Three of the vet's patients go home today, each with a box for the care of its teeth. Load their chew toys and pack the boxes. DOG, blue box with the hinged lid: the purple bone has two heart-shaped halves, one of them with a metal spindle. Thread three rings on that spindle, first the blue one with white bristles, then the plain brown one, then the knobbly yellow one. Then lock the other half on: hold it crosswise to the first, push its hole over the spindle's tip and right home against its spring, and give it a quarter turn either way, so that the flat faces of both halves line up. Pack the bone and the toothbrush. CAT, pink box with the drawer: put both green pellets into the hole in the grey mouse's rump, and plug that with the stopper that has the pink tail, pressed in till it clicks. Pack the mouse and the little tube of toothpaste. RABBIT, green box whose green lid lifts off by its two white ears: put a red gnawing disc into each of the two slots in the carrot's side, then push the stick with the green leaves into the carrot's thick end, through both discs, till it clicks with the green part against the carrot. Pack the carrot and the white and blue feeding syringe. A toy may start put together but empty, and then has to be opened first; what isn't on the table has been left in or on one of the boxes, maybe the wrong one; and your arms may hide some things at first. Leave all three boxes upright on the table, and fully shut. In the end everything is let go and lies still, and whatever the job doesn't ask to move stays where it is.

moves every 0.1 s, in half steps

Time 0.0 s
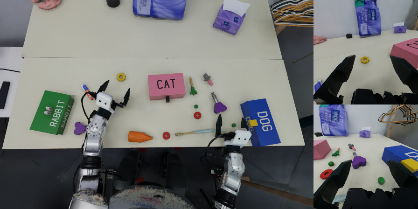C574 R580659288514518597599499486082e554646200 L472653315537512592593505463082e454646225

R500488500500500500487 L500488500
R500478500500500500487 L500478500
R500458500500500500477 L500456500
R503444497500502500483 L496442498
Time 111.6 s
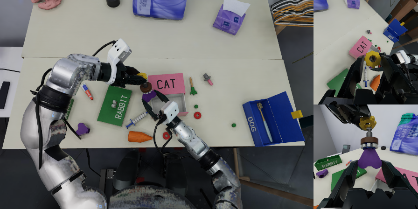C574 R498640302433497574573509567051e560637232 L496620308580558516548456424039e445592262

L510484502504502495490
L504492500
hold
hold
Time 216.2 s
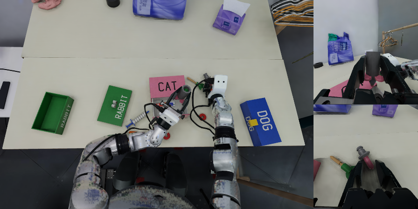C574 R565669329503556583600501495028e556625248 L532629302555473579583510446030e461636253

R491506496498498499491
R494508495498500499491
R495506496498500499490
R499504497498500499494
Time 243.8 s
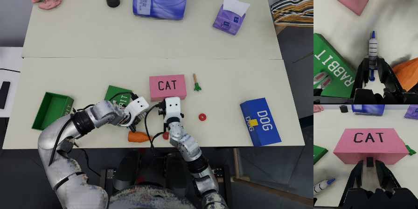C574 R518664306492553584600501509027e547644229 L489670284534593511560487421016e442611259

L502500501500500500485
L500500500500500500485
L502500501500500500485
L503500499
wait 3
R501494494 L500490500
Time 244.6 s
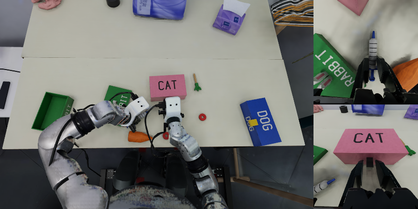C574 R518663306492553585600501509027e547644229 L489670284534594511560488421016e442610259

R502490486 L498480499
R503486470 L497460497
R505490456 L497446497
R500480456493490497500 L475444497499496502490
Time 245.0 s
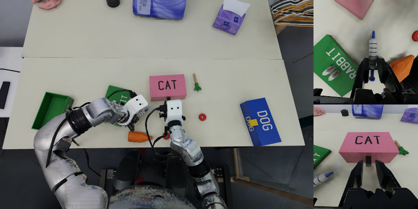C574 R519659302492551586600500509027e548644227 L488664284533594512560489421016e441607259

R493472462493482492500 L453448498500490504490
R489474471490474489505 L434460500502484505490
R490476480490472489505 L430468499502484505490
R488478483490470489500 L429474500502484505490
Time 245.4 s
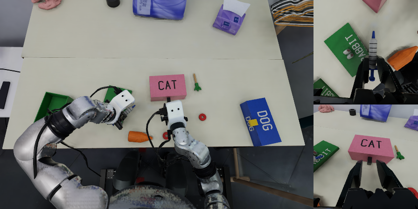C574 R518653299484554583597495522031e551643229 L476657285527595517569493428016e435601254

R491492485490480493500 L455486497501490503490
R491492485490480493500 L452488500502490505490
R491488485491478491500 L438484505504486506490
R490478484490472489500 L419478509505482509490
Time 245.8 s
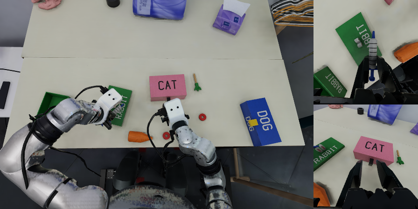C574 R517648297476557579593491535031e552639234 L466654285523595519574496433016e431597249

R495492487491480491500 L446486504502488505490
R496492485491480491507e527472523 L446486504504488506490
R496488485489478491507e532464526 L435484503503484508490
R490482484487472490500 L416480505504480511490
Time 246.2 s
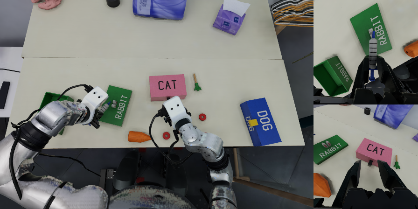C574 R516643296470560574587486547038e556634239 L455651286517596523580500440016e429594243

R488496483487480494500 L447488506502488505490
R495494487490482493500 L440488506504486506490
R497488488491480491500e528456521 L430486503503484508490
R495478487490474489500e534440527 L410480505504480511490
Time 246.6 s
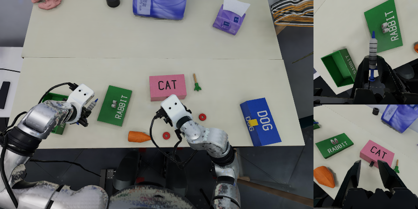C574 R515639295465563569580482557038e559628243 L445648287512596526584504447016e428591239

R495494487488482492500 L438488505501486507490
R489496486487482494506 L435490503503484508490
R494490489487482490506 L427488501502482510490
R498482490489478486500e519436520 L411484503504478511490
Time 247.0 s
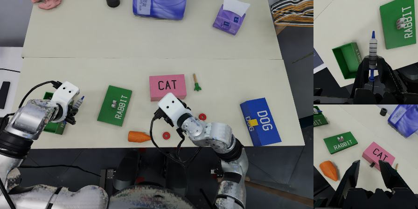C574 R513636293460568562571480568043e561620247 L434646288506596528589508454016e427589237

R494494493484482482500e512432521 L405498500503478512490
R493504497483488479500 L402510499502476514490
R484510497481490480500 L407518497500476513490
R490516498479492475506 L407522497501476516490
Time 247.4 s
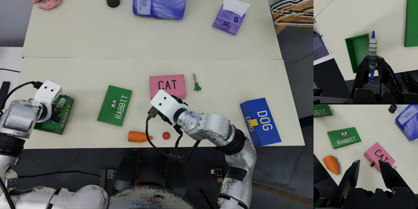C574 R510634293463576554561476576045e560609252 L420648288496595530593515466016e427589236

R492516498480492471506e471442524 L410530494500478515490
R496516498483494475500e479444517 L422526493500480513490
R486530483481490480500 L431522492501482512490
R467546463474482484500 L435520492501484512490
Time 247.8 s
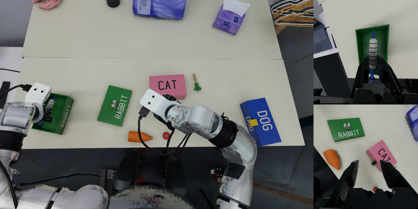C574 R506637290471585543550475583049e555602256 L409652288487595530595521476016e427591237

R470536469479486488500 L452514493498488508490
R478534472484488488506e480480506 L463508494499490506490
R474538466483486490506e478480505 L467506491498492508490
R466540460482482492500 L471504491499494506490
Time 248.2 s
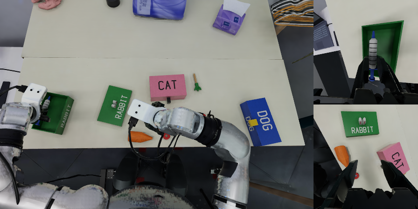C574 R499644283473591531537480591055e549599257 L404654288484594529595523480016e427593238

R465544457480482491500 L476504489497494505490
R462542458480482491500 L482502492498496504490
R467536467483484490500e461486504 L484502491
R473532472484486491500e463482503 L484500491
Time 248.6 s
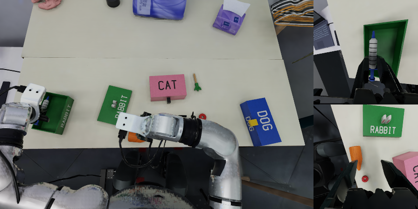C574 R492651275475595517522488597055e541600258 L403655288483594530595523481016e427593239

R475530478486490491500 L487500490
R476530476485492493500 L485500489
R485518489491496496500 L488500492
R489512495493498497500 L491498496
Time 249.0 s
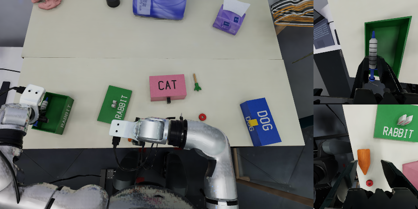C574 R487656269478597508513495599055e536599258 L402655287482594529595524482016e427593239

R489510495495498497500 L495498497
R490510498495498497500
R494508499
R493506501496502498500
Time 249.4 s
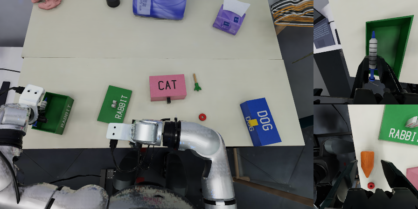C574 R485658267479598505509497600055e533599258 L402655287481594528595524482016e427593238

R494506499495502497500e487490499
R494506499495500497500e487490499
R496504500
R498504499496504500500
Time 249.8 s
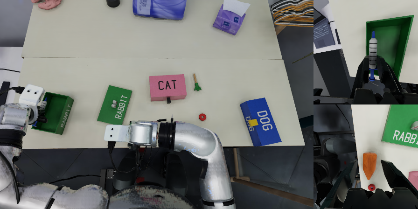C574 R484659266480598503506499600055e531598258 L402655287481594528595524482016e427593238

R500500504497506501500
R502498505497506501500
R500498504497506501500
R502498505497506501500
R502498505497506501500
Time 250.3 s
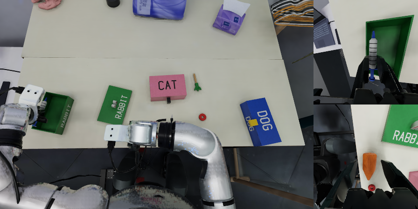C574 R484659266480598503506499600055e530598258 L402655287481594528595525482016e427593238

R502498505
hold
hold
hold
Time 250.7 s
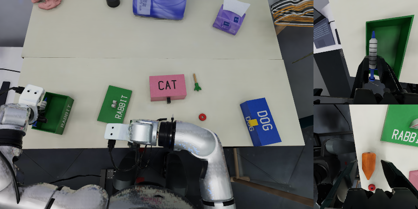C574 R484659267480598502508499600055e531598258 L402655287481594528595525482016e427593238

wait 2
R498508499 L499506497503502499490
R498518499 L499512497504504500490
R498534499 L503526499508506497490
R497546501 L507534503509508495490
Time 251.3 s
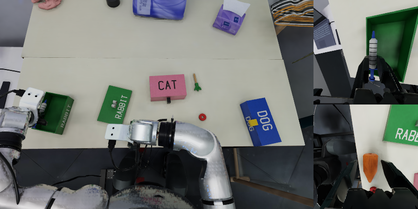C574 R484662266479598500509502600055e530600258 L400658286481593530594526480016e426593237

R498534504 L505526504506504496490
R499526506 L505522509
R500520504 L506526507
R499520502 L503530503
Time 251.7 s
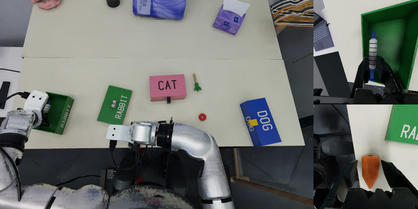C574 R483667266479598501509501600055e530603258 L401662286482593532594526479016e426595238

R497516501 L501522503
R499512502 L501518503
R499510502 L501516503
R500508500 L501518503
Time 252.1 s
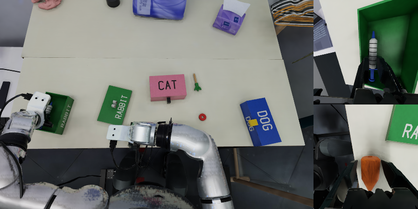C574 R483668266479598501509501600055e529604257 L401666286482593532594526479016e426596238

R500508500 L501516503
R500506500 L501514503
R500506500 L502512501
R500504500503498499490 L502508501
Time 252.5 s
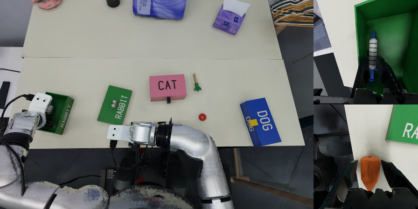C574 R483669266479598501509501600053e529604257 L401667286482593532594526479016e426598239

R499504497503498499490 L502506501
R500502500501498498494 L502504501
R500502500 L502504501
L504504502
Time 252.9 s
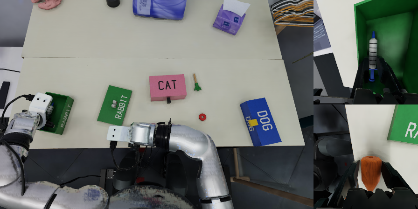C574 R483669266480598501508500600045e529605257 L401668286482593532594526479016e426598239

L502502501
R499498502502500501460
R499498502502500501460
R500498500500500500460
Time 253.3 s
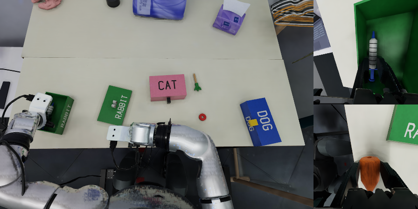C574 R483669266480598502508500600040e529605257 L401668286482593532594526479016e426598239

R500500500500500500460
R500500500500500500460
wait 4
R500490500 L502500501500500500514
R501480503 L500500500500500500508
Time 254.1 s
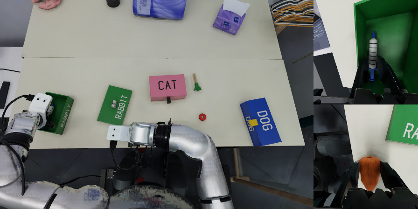C574 R483669267480598503508499600040e529604257 L401668286482593532595525479021e426598239

R501464503 L500486500500500500505
R497454501 L500470500
R501454503495504511490 L503444499
R504458506493506521490 L504426500
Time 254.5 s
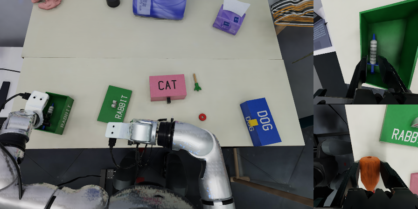C574 R484661269478597503510499600040e531600258 L401662286483593533595524481024e426595238

R502474501493504519490 L504446500
R496476500493502525490 L519452502498506490500
R498474504492504536490 L533444504500508480500
R503470512492508542490 L549432509504512471505
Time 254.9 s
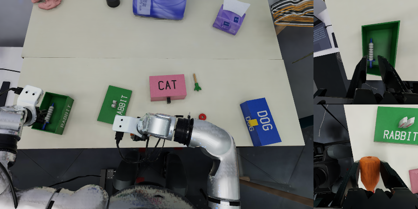C574 R486657271463593501515505599040e541600258 L406652287492594534596516478024e427591236

R498468510493504545490 L558440507503514464505
R492474507496502533490 L545458507502510472500
R495472511498502532490 L544456509504508473500
R497470512497504536490 L549450509504510471500
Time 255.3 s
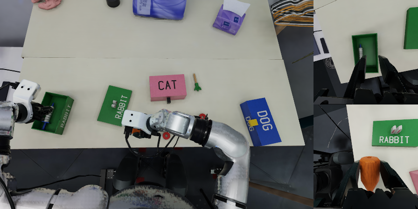C574 R487653273445583499517512598040e551603257 L415643289513593535596497472028e427589235

R501474512497504530490 L542458508503510475500
R498472510497504531490 L543458507503508475506
R499468513496504538490 L553454509501508470506
R500472513497504531490 L549464509501508474500
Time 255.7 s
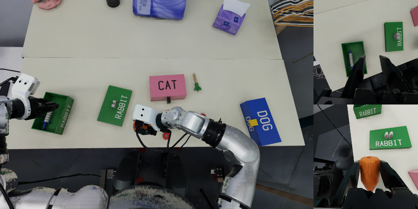C574 R489650276430572500519519596040e558606254 L424636290532588535592480467033e427589236

R497470512499504530490 L553482509496506476500
R499470513499504530490 L566494510491506476500
R504472515497506531490 L571496513492506474500
R501468516498504532490 L572500511489504475507
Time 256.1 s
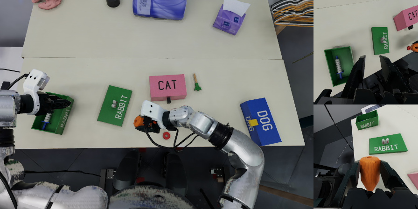C574 R489647278419559501519524595040e562609251 L435635292545584529587465465034e428591240

R503468517498506532490 L576504511488504474507
R505468518498508532490 L586506513486506474500
R505468518498506532490 L586504513487504472500
R505466518498506534490 L586504513487504472500
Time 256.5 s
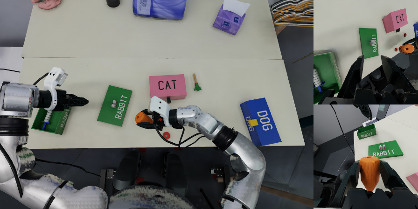C574 R490643280411545503518530594040e565613248 L449637293558579520580449467039e430594246

R506466516498506534490 L584502514487504472500
R509462519496508538490 L583500512493506468506
R510458522495510544490 L582498509501506465506
R512456526493512548490 L568492500516506461506
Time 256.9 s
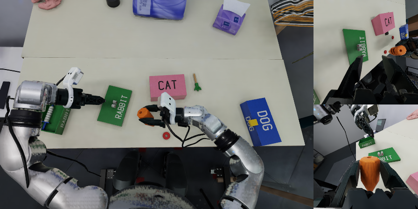C574 R492639284404525508517537592040e566617245 L461640294572568515569434469045e432598250

R511454523493510548490 L558482498527506460500
R511452523495510548490 L554472498534508459505
R513452524494510550490 L556464502539508458500
R515454525494510550490 L553466500541508459505e484526464
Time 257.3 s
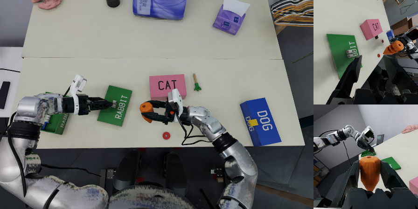C574 R494633287401499513512545589040e565623243 L468640292585549522553426458050e428602243

R517454525494512550490 L549466498541506459500e486530467
R520456524493512548490 L548462500542506457505
R520456524493512548490 L549458503543506458500
R520456524493510548490 L547464498541508459500
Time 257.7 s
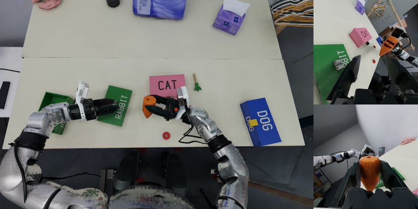C574 R497626292406473521505550586040e561628242 L475638291593523528535426443055e426608238

R520458523493510548490 L544466496538506460500
R518466517495510540490e473526492 L541470492538506460500
R516472514497508531490e477522494 L539472492537504462500
R510482507498504519490 L538476489536506464500
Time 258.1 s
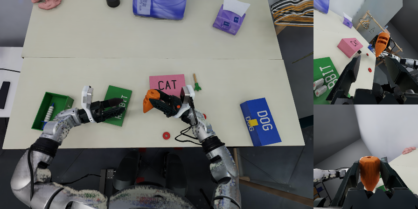C574 R500621295415454528499554584040e557632241 L481635290596494528517432429055e428617236

R504492502500500509490 L536478488536506464500
R500498496 L533482486536504466500
R496498494 L531488486535504468500
R496496494 L532488488526504477500
